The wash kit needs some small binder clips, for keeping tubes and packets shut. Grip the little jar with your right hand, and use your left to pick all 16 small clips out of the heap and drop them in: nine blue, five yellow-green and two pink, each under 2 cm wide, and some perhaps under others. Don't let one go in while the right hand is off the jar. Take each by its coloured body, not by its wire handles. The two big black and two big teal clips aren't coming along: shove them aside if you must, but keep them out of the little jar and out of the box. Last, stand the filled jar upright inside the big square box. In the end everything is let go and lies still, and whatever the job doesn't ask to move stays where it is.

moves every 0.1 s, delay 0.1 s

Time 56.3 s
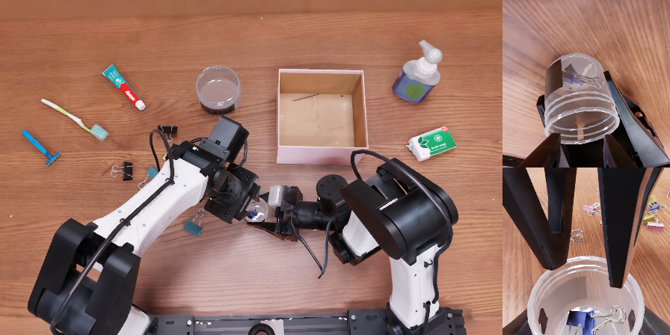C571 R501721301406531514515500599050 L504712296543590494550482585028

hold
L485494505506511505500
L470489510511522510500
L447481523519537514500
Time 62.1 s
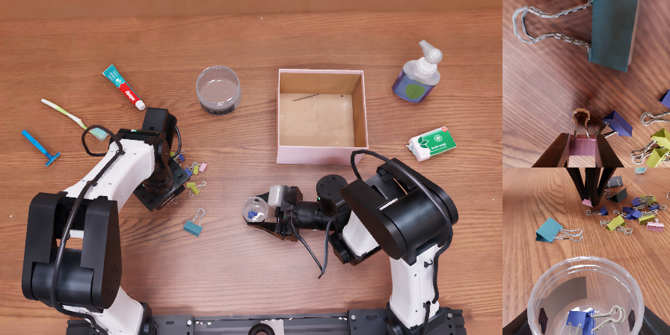C571 R501721301406531514515500599050 L458723303500600493572505569017

L510464505508501499500
L510470506509501499500
L507478506508501499500
L505483507506501499500
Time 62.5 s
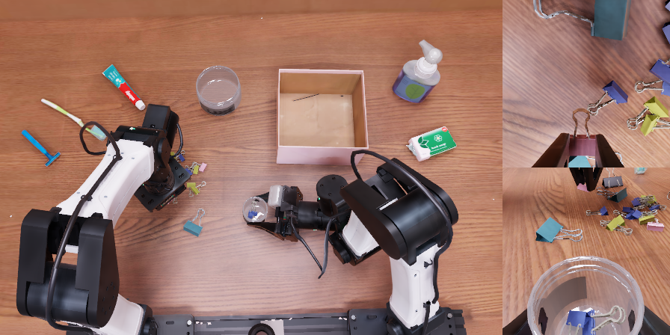C571 R501721301406531514515500599050 L459718303500600496572503569017

L504485506505501499500
L504486506505501499500
L504486507505501499500
L504486507505501499500
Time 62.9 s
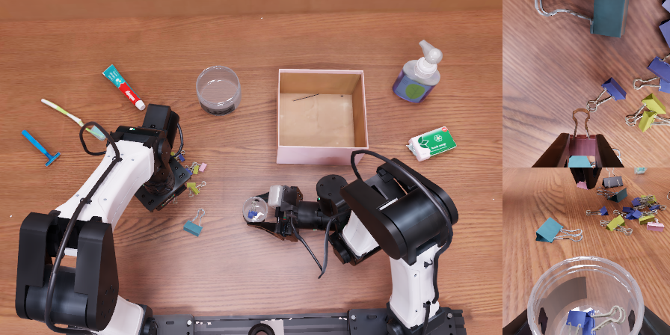C571 R501721301406531514515500599050 L460717303500600496572503570017

L504487507505501499500
L503490507504501499500
L501495504
L501498501
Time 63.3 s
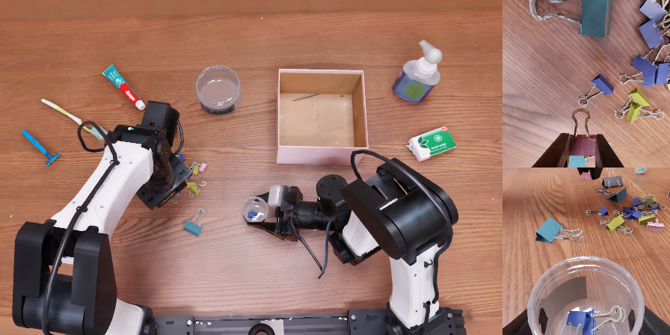C571 R501721301406531514515500599050 L460715304501600500572499569017

L500500500
hold
L511496498500503496500
L522493495499505492500
L541489492499509487500
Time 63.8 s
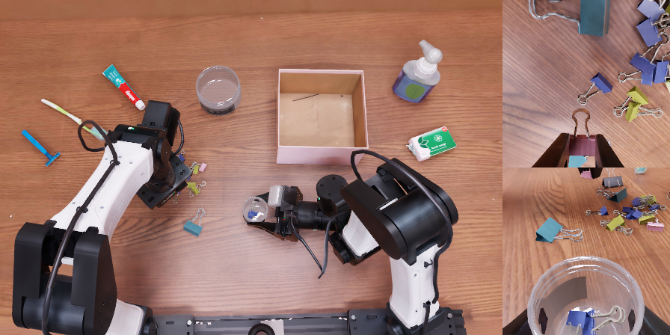C571 R501721301406531514515500599050 L462714303502600499574499568017

L554487490499510483500
L565487486499511480500
L570488484499510479500
L570491484499509478500
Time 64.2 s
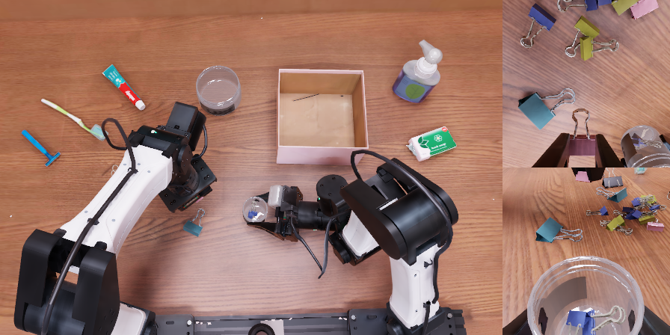C571 R501721301406531514515500599050 L481710299519598497581486556017

L568494486499508478500
L555499487498507481500
L544505486497506483500
L524512488495503489500
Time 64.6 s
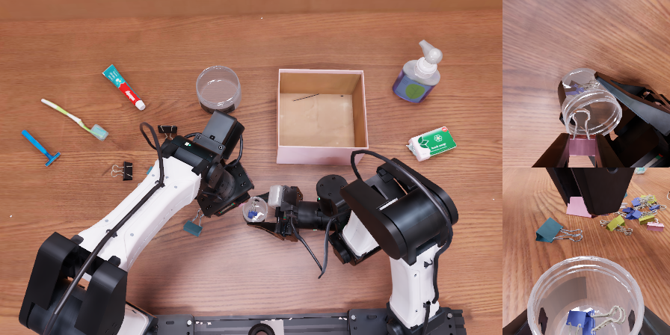C571 R501721301406531514515500599050 L501708298539592499582465546017

L509518487493501495500
L502518489494500499500
L500516491495500500500
L499515491494500501500
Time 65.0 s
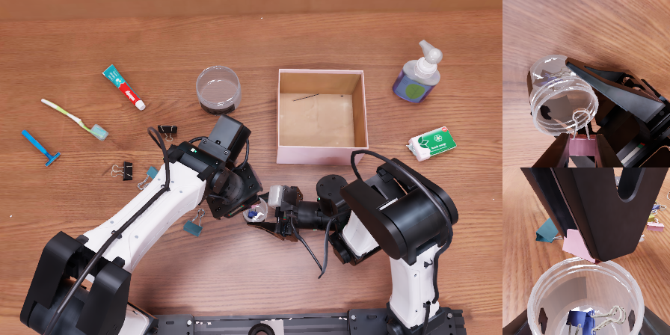C571 R501721301406531514515500599050 L504709297544590498580462545017

L498515492495500501500
L498515493495500501500
L498515492495500501500
L499512494495500501500
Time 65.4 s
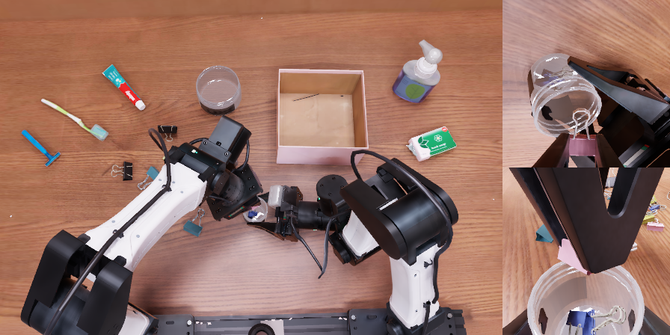C571 R501721301406531514515500599050 L503710296544590496581463546017

L499507496
L500502499
hold
hold
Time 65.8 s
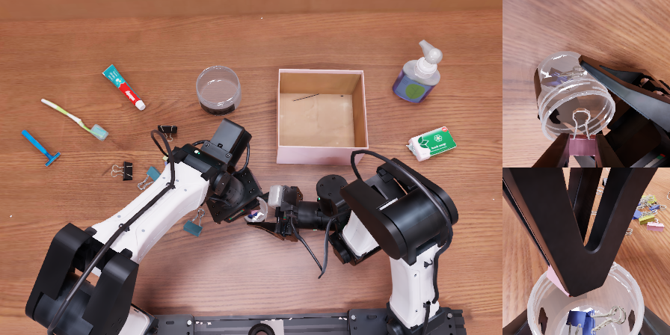C571 R501721301406531514515500599050 L503712295543590494581464547017

hold
L499501500500500500514
L499500500500500500511
L499500500500500500505
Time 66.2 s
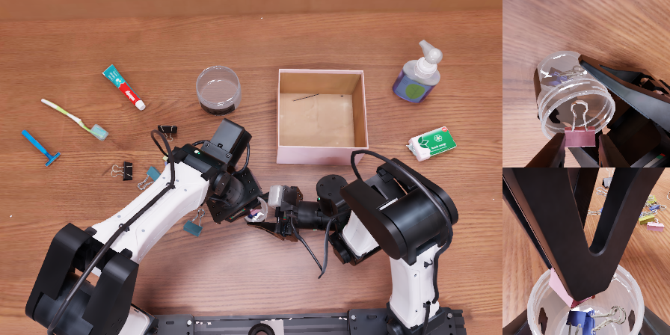C571 R501721301406531514515500599050 L503712295543590493581464547029

hold
hold
hold
L485495506503505505500
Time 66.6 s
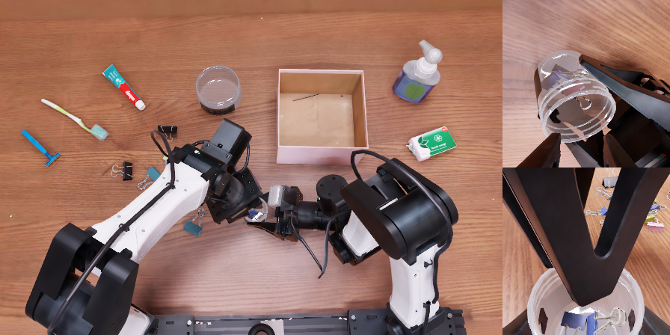C571 R501721301406531514515500599050 L503712294543590493581465547028

L470489511506510510500
L446482524512518516500
L432476539517524518500
L420479544518530521500
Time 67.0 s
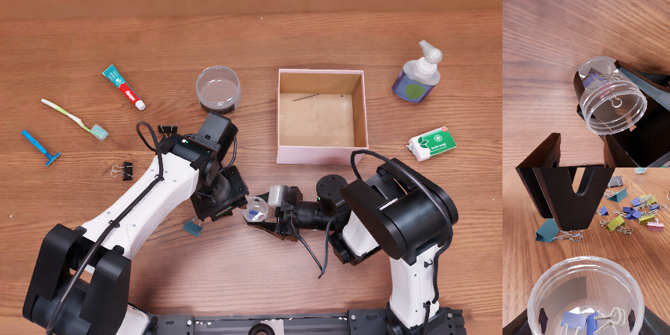C571 R501721301406531514515500599050 L489708297532594490588475540028

L415483544517533523500
L424492536514533523500
L434496529510532522500
L459513519506524516500
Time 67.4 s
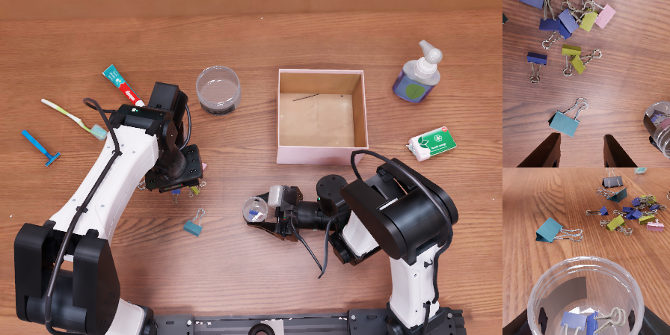C571 R501721301406531514515500599050 L465706308511599497599489513028

L476527513504516511500
L488530505502509507500
L491526497499505505500
L493513499500503504500
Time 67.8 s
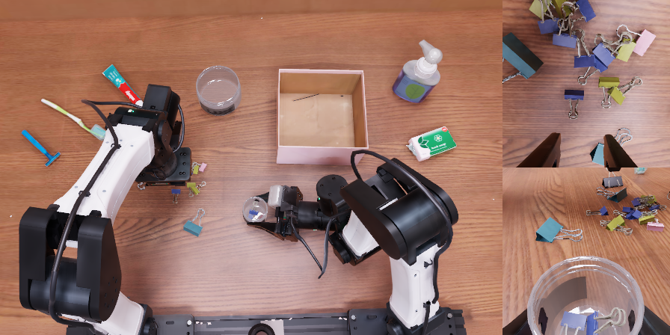C571 R501721301406531514515500599050 L460715311504600498600496501028

L494505501501503503500
L494501502501502503500
L494500502501502503500
L494500502501502503500
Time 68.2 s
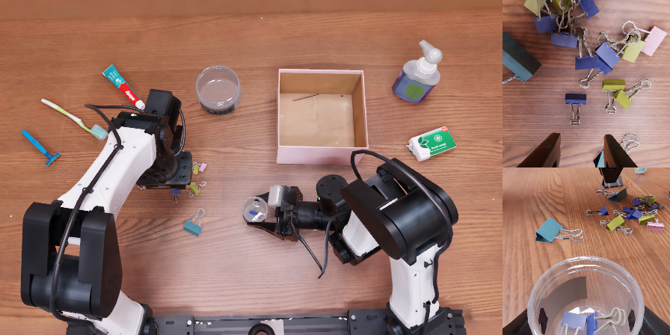C571 R501721301406531514515500599050 L459716311504600498600496500028

L494500502501502503500
L495500501
L497500501
L498500500
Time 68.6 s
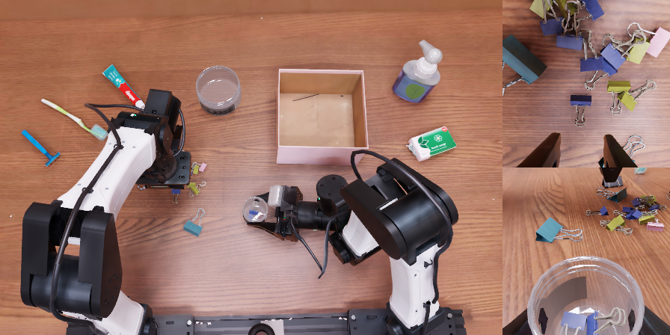C571 R501721301406531514515500599050 L458716311502600499600498499028

hold
hold
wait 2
L500510500
L500521500
